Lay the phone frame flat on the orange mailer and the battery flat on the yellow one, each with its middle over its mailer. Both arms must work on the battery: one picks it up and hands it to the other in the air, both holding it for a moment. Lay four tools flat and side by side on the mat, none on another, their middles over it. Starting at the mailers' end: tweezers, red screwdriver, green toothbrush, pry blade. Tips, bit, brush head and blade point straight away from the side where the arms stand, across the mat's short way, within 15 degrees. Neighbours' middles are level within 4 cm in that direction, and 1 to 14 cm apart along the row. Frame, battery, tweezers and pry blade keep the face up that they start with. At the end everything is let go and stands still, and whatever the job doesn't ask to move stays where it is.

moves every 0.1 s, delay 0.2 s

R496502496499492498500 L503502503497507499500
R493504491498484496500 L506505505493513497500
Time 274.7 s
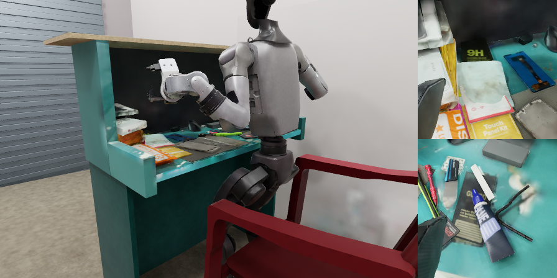C514 R560520552425560530539502592081e604518510 L463522461467524591594497535082e515532424

R486508484498470491500 L511510509487524497500
R482510478498461488500 L514513511483531496500e475471473
R480512475500455486500e508470521 L516515513480537498500e470465474
R480513474500453487500e504468524 L518515515480539499500
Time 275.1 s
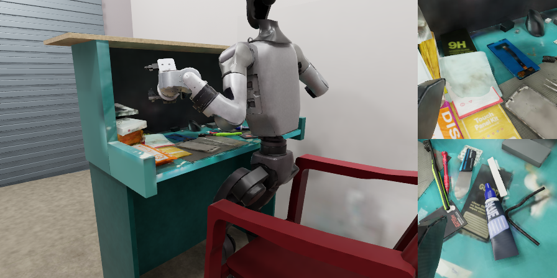C514 R556522548426567508511501599081e605514513 L466524463490539592599498511082e509527419

R480513473502452488500 L518515515481539502500
R480512474503453489500 L518516513481539504500
R481513474506453489500 L518517512482539507500
R483516474506454489500e480471532 L517517513483539509500
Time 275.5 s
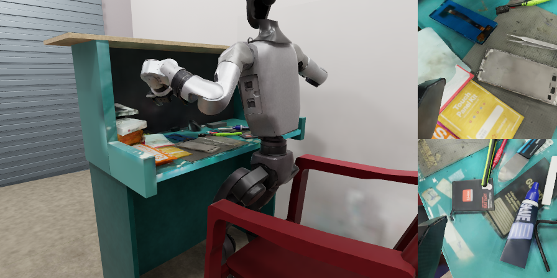C514 R548527540445579472454499589081e604503523 L472530468530563572593497464082e497514415

R484518475508454490500e475473530 L516519512485539512500
R484519474508454491500 L515521511486539514500
R483521474509454493500 L514525510487539516500e474477523
R487525476511454492500 L513526509488539518500e476483526
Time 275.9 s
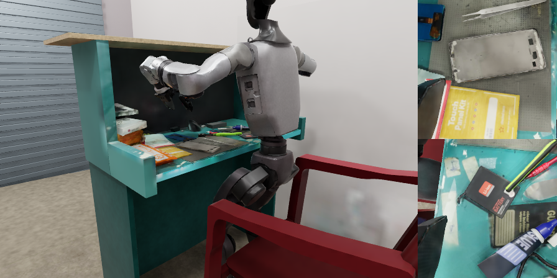C514 R540530532475588459413498549081e594497535 L478536473547579538566497425082e485505420

R489526477513454494500 L515529508490539519500
R488525479514454496500 L515530509493539519500
R486526479514454499500 L512530509496540522500
R485526481514454501500 L509528509498540523500
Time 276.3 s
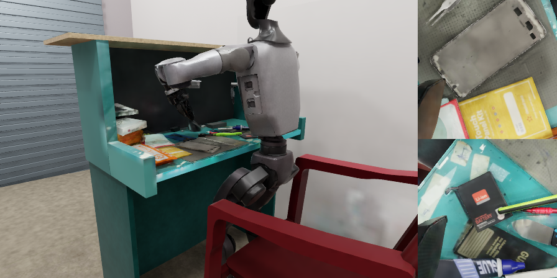C514 R533538523501594467400499494081e579499542 L483545478538592508523498403082e477503429

R484526482513454504500 L508527511502539524500e493508522
R482524484513454507500 L507526513505539523500e495506520
R480523485512454509500e462503496 L506521511506532518500
R478522486512454511500e463498495 L505516510506526513500
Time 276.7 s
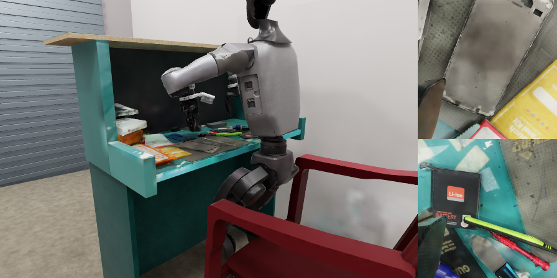C514 R528547515511598485419499441081e564502544 L487555482513599495476499403082e475508437

R482519488508462510500 L501507507504515508500
R487516489505469508500 L498501506503507505500e495491505
R491507496503483505500 L497497505503502503500e495489504
R494501499502492503500e492493500 L498497503
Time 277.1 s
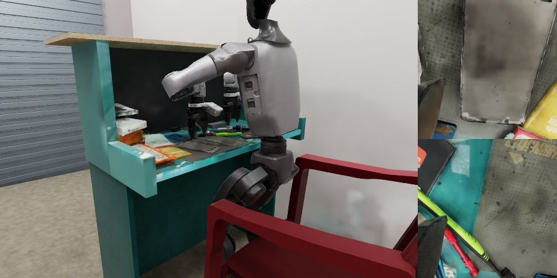C514 R522555510504600498456500410081e553503542 L489560483502600498455499411082e475510440

R496498501501498502500e495492501 L500498503
R496497500 L498497503
R497497500 L498497503
R496496500 L498498503
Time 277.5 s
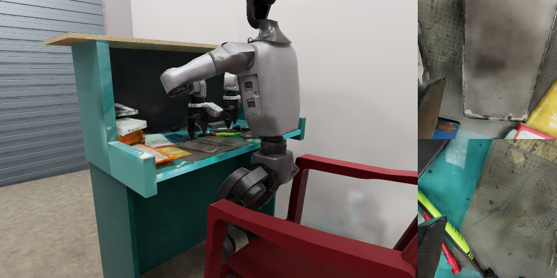C514 R521556509502600500462501407081e551503541 L489560484500600498454499411082e474508440

R496497500 L499498502
R497498500
R498499500
hold
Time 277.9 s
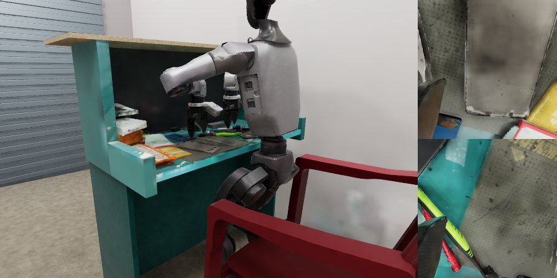C514 R521556510501600500463501407081e551503542 L488559484500600499454499411082e474508440

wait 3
L503504497500503500500
L506508494500506500500
L507515492499507500500
L506520492499506500500
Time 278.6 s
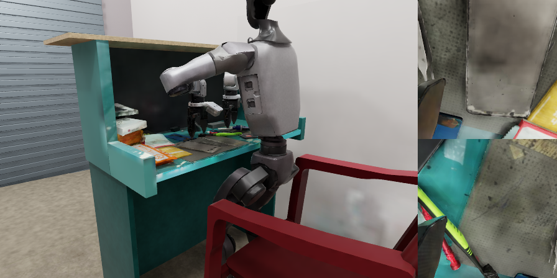C514 R520555509501600500463501407081e551502542 L489560484500600500453500412082e474508440

L504522495499504500500e501503502
L502523497e500503504
L501519497
L501516497
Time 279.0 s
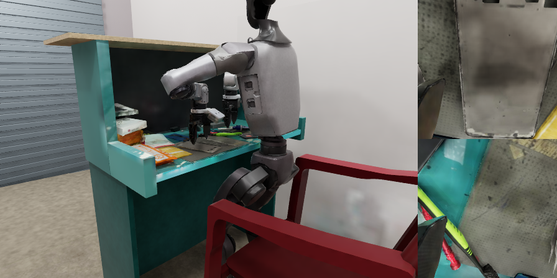C514 R520555509501600500463501407081e551502542 L491566483500600500447500415082e475509440

L501509497
L501505497
L501503497499500499475
L501502497499500499475
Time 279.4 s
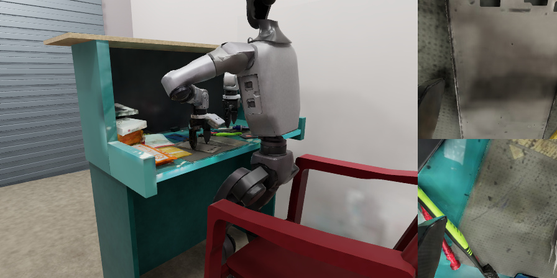C514 R520555509501600500463501407081e551502542 L490569482500600500448500415082e475510441

L501502497499500499483
L501502498499500500484
L501502498499500500484
L501502498
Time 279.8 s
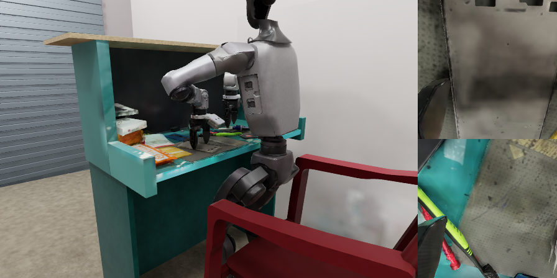C514 R520555509501600500463501407081e551502542 L490569482500600500448500415074e474509440

L501502498
L501502498
L501502498
L501502498
L501502498
L501502498
L501502498
L501489498
L501477498
R498500498 L488466487500503499490
R497501496e491490500 L474462477501506499490
R495502494501500500492e487489499 L460472463501511498490
R497505493500501499492 L458483461502514496490
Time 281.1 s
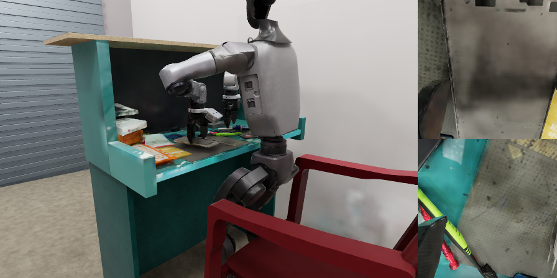C514 R519555509499600500463500407081e550502541 L484561476497600498447496415074e474501436

R498507489499501498489 L452493456501514497490
R495506491500502498492 L448497453500514499490
R493506489500502499488e484498493 L448501452499512500490
R491506489500502499491e483496492 L448503453498511501490
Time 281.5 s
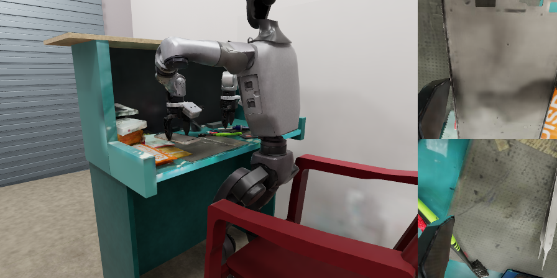C514 R517556505499600500463500407067e545500540 L468557462501600501434502425074e477489428

R491507487500502498486 L461509465498507502490
R491508486500502498490 L474513476498504503490
R491507489500502499488 L487513490
R491506491500503499492 L491510495
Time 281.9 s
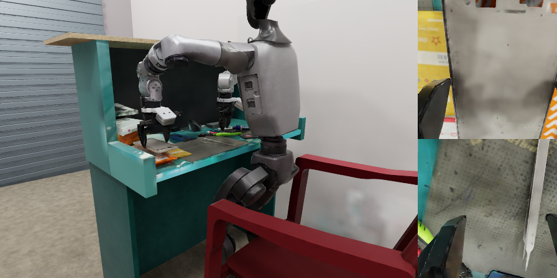C514 R513558500500600500463500407050e540500536 L456560450503600500427502432074e477489428

R492505493501502499491 L494505498
R494504493501502499494e489496492 L495501498
R495504495501501499493e490494494 L496500498499499501514
R497504494 L497500499499499501509
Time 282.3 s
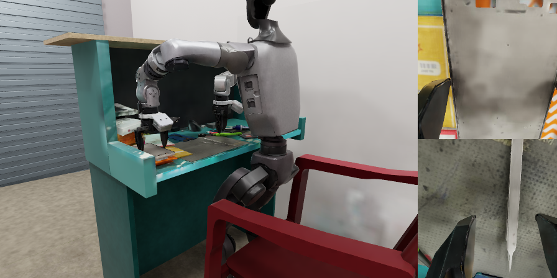C514 R509559497499600501461501408038e536501533 L454563449501600500426501433074e477491428

R499504496 L497499499499500501506
L496498499
L497499499
L498499499
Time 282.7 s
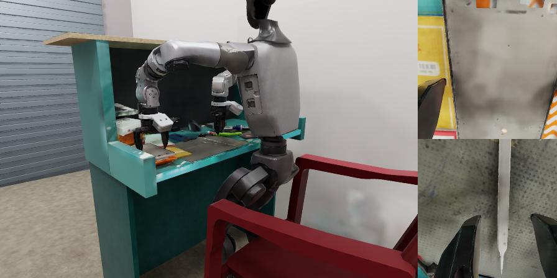C514 R508560496500600501461501408034e533501531 L454563449501600500426501433081e477491428

hold
hold
hold
R503507498500501500490 L499487500
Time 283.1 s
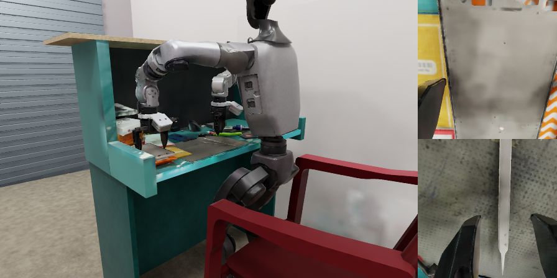C514 R509560496500600501461501408034e533501531 L454563449501600500426500433081e477490428

R505514496499501500490 L500475500
R504520497500501500494 L511461508497500496500
R501523500 L524454517494500491500
R500519501 L532463520491500488500
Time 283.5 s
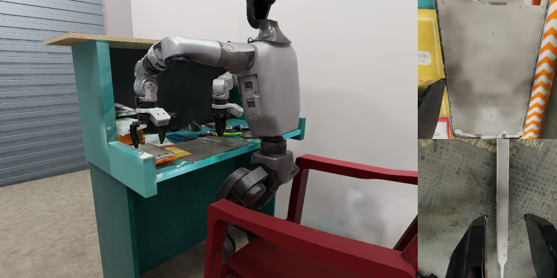C514 R510564494501600500460500409024e534503531 L453555449499600498427498432081e477488429

R500515502 L537475519490500486500
R501508501 L528490510493500489500
R501505500 L518498502497499491500
R501502500499499500476 L509504497498500495500
